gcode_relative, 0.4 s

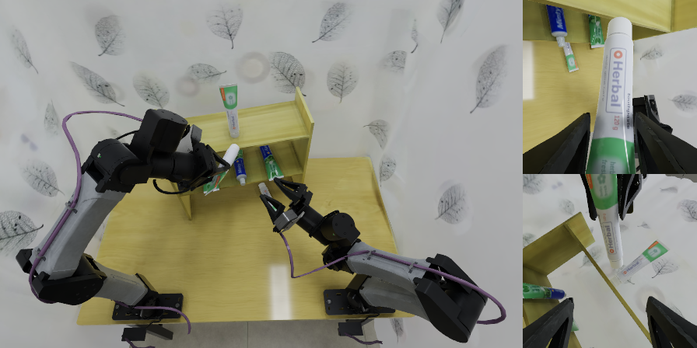R 207 -60 330, 52 77 38, 23 -55 80, 59. L 218 60 405, 37 -62 -69, 7 -72 69, 38. Camera -183 -42 959, 57 1 -82, -2 -100 -2

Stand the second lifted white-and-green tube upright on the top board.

T1 G91 G1 X0.4 Y-0.1 Z1.0 A0.1 B-0.1 C0.1 S59.7
T2 G91 G1 X-3.1 Y-20.0 Z-10.4 A-4.3 B5.7 C-0.8 S27.0
